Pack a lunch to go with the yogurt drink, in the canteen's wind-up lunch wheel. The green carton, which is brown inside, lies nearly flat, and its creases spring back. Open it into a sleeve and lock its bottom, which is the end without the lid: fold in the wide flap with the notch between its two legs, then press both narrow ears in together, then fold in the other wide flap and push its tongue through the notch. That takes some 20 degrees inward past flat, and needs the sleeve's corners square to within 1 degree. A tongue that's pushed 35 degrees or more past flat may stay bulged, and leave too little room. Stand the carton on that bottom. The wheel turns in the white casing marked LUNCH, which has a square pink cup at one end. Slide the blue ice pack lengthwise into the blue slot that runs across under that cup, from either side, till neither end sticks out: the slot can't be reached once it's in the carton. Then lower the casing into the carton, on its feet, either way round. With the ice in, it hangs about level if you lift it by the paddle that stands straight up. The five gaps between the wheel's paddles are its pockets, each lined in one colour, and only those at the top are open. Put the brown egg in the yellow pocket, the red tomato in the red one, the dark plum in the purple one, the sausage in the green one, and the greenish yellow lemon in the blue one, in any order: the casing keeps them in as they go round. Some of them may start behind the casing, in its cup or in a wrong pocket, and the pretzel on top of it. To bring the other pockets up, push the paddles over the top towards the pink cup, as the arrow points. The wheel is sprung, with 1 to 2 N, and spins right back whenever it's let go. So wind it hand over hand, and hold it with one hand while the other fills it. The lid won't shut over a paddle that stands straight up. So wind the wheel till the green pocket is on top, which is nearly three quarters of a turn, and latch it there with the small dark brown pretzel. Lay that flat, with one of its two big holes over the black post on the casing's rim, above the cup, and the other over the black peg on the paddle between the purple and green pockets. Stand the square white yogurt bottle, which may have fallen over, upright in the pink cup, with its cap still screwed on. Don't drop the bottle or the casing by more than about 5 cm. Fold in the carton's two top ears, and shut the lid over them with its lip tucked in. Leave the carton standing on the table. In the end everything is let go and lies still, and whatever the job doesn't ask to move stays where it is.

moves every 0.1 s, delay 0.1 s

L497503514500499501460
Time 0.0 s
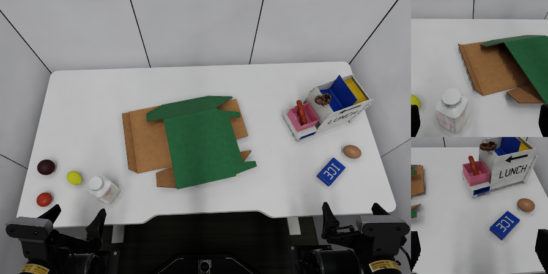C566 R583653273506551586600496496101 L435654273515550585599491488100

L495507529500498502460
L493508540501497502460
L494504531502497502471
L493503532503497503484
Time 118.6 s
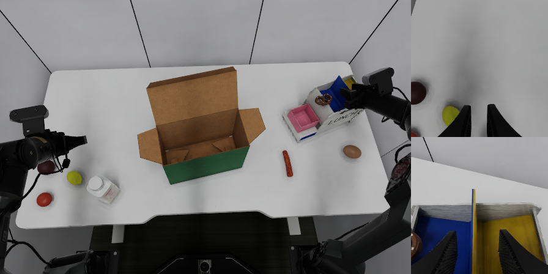C566 R614676367470557576593500536035 L411664318490585551598499519012

R499505500499500500464
R499505500499500500480
R500505500
R501505499
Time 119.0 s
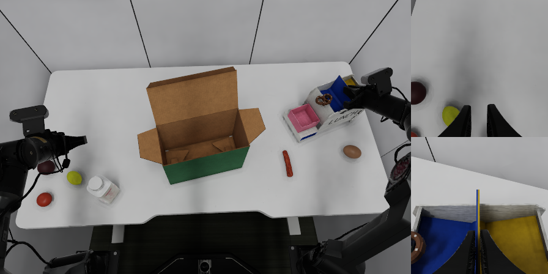C566 R613676367469557576593501537003 L411664318490585551598499519012

R501504499
R501505500
R501505500
R501497501501501499497
R502489502502502499497
R502480503503502498497
R502471504505502498497
R501454503505502498497
R501438502505502498497
R498421500506502497497
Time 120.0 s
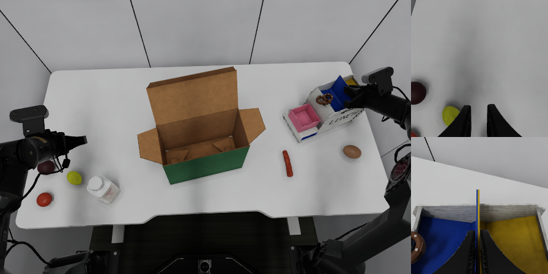C566 R614674367470559575593501536003 L411664318490585551598499519012

R495411497508501497497
R494429498508501498497
R489432491507502498497
R484431484507503498497
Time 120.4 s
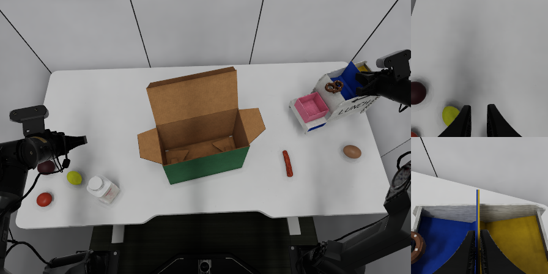C566 R614657366471557577594500535003 L411664318490585551598499519012

R479424476507504498497
R476418471509505498497
R473419468509506499497
R474423467509507499497
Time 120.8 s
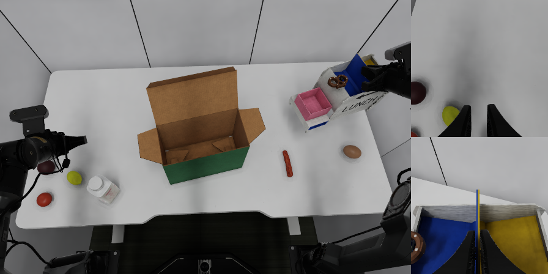C566 R607639358474556579595499532003 L411664318490585551598499519012

R474426466509507499497
R475427466509508499497
R475425466509508499497
R476422466510508499497
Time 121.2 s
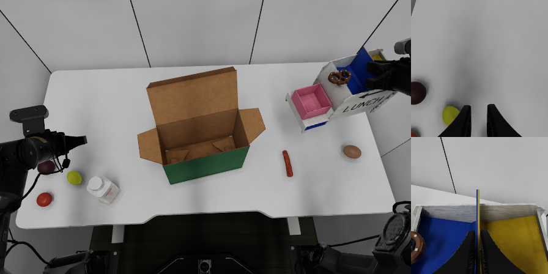C566 R599623347478556580596500527003 L411664318490585551598499519012

R484437477511506498497
R492454487511505498497
R498467496510503497497
R501472499509503497497
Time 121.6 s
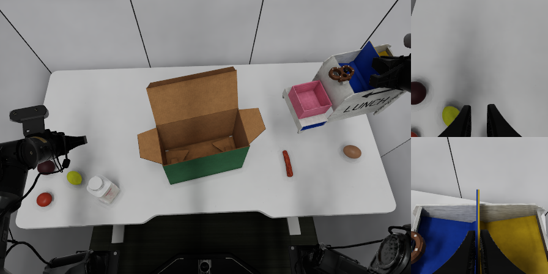C566 R595614341480555581597500524003 L411664318490585551598499519012

R501472500510503497497
R501471500510503497497
R501471501510503497497
R501471501510503498497
R501471501511503498497
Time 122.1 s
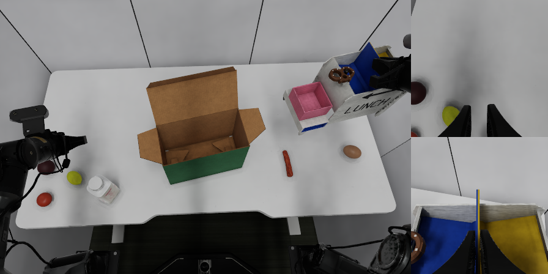C566 R595614341480556581597499524003 L411664318490585551598499519012

R501471501511503498497
R501471501510503498497
R486471498510503499497
R471470495510503500497
R462469492510503500497
R459467491511503501497
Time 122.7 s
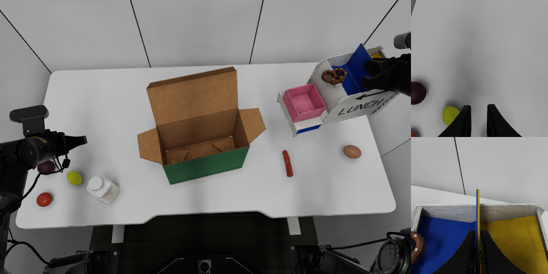C566 R587614339479557579597500526003 L411664318490585551598499519012

R460467491511504501497
R463467492512505501497
R464467493512505502497
R464466493512504503497
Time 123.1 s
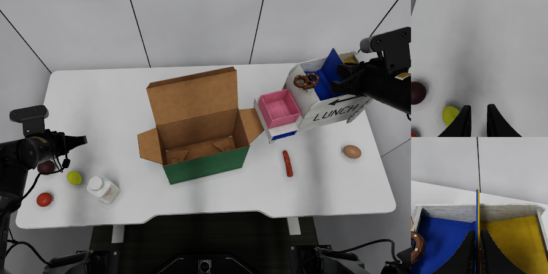C566 R571614336478559578597501526003 L411664318490585551598499519012

R464465493513503503497
R463465494514503503497
R462465495514503503497
R463465496514503504497
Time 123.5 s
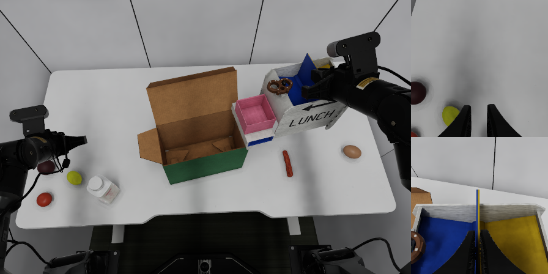C566 R557614333479561576597502526003 L411664318490585551598499519012

R463465497514503505497
R461465498514502505497
R461466500513501505497
R460467499512500505497
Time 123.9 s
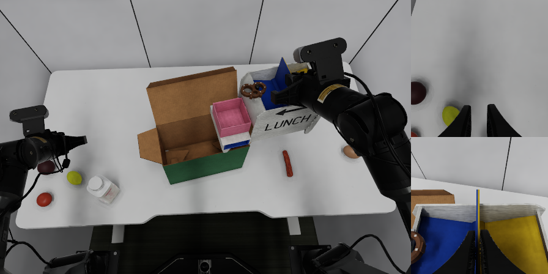C566 R543614330480560577597502524003 L411664318490585551598499519012

R460468499512500505497
R459468498512500506497
R459468499512500506497
R458468499511500506497
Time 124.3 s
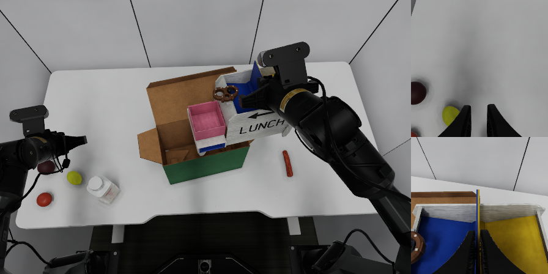C566 R529614329480560577597502523003 L411664318490585551598499519012

R459468499511499506497
R461473499511499507497
R466477500510499507497
R477476502510499506497
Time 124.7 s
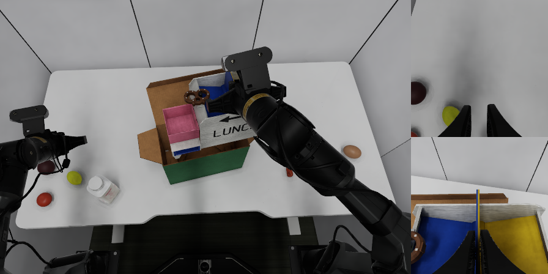C566 R515616327480560577597503524003 L411664318490585551598499519012

R488480504510499506497
R496483506511499505497
R499484507512499505497
R498479506512498506497
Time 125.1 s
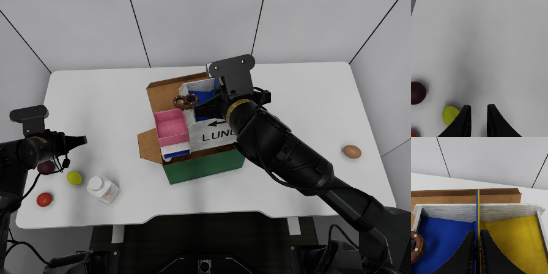C566 R512621328482562577598502522003 L411664318490585551598499519012

R498475505512498507497
R498473505512497507497
R499473505512497507497
R499473505512497506497
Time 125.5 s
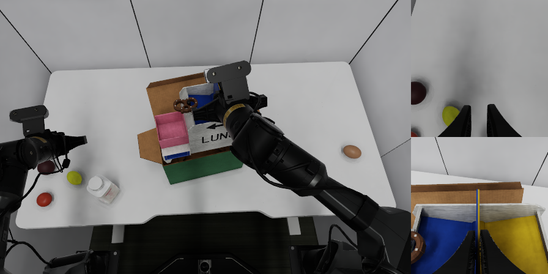C566 R511625328481562577597502522003 L411664318490585551598499519012

R499473504512497506497
R499473505512498507497
R499471505512498507497
R499468504512497507497
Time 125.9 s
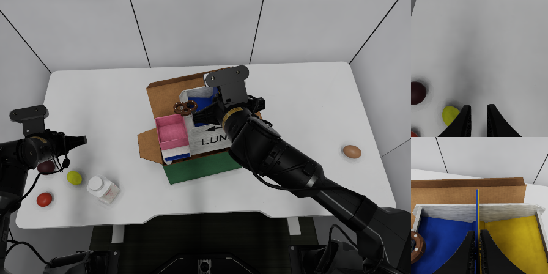C566 R511628328482561577598502522003 L411664318490585551598499519012

R499466503512497506497
R499465503511497506497
R499465503511497506497
R499465503511497506497
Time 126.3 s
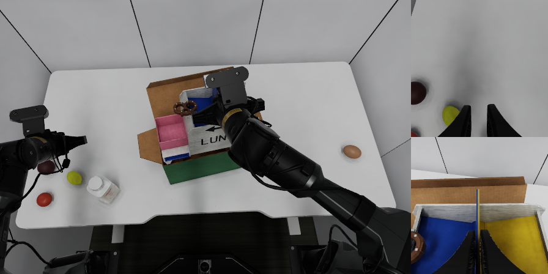C566 R511628328482561577598502522003 L411664318490585551598499519012

R499465503511497507497
R499465503511497507497
R500465503511497507497
R498464504512497506497
R497462505513497506497
R496461505513497506497
R495460506514496505497
R495461505513496506497
R495462505512497506497
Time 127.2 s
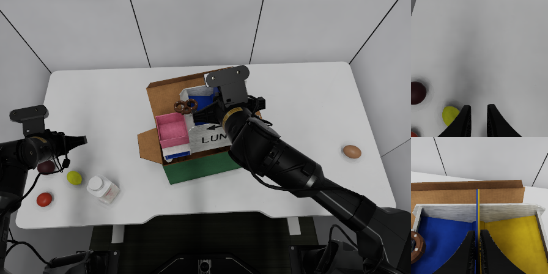C566 R511627329482560578598501522003 L411664318490585551598499519012

R495464504512497506497
R495465504512497506497
R496466503511497505497
R495466503511496505497
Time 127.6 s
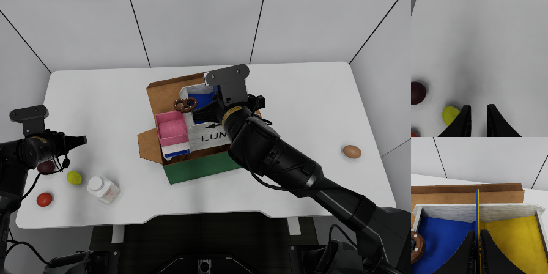C566 R511626329482559579598501521003 L411664318490585551598499519012

R495466503511496505497
R496466503511497506497
R494468503512496506497
R492471504513495506497
R490473504514495505497
R489474504514494505497
R491477503513495505497
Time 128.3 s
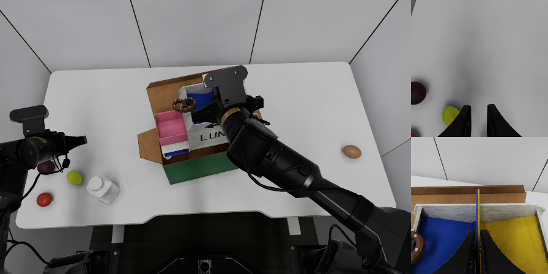C566 R510627330481557580597500522003 L411664318490585551598499519012

R492481503512495505497
R493483502511495505497
R494483502511495505497
R494484502511496506497
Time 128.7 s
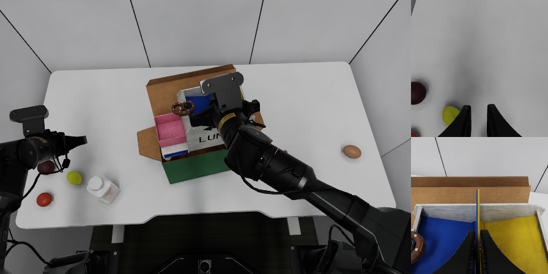C566 R510633331481557580597499523003 L411664318490585551598499519012

R494485502511496506497
R493490502511496506497
R493494502510495505497
R492501502510495505497
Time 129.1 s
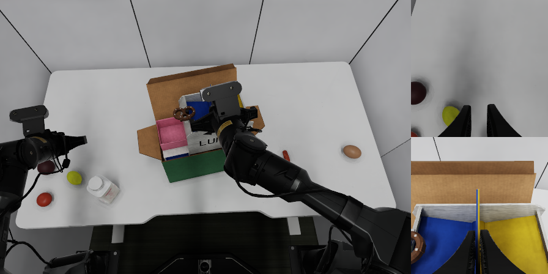C566 R510640331482556581598500522003 L411664318490585551598499519012

R492505502510495505497
R491510503509495505497
R490512503508495504497
R489514503508496504497
